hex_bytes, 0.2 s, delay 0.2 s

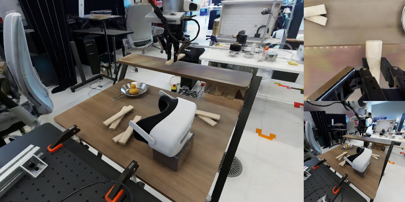R 77 224 663, 0 100 -1, -82 0 58, 23. Camera 404, -2 55 84, 100 4 0

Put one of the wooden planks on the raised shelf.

7E58228887FF7ED7E6FFE
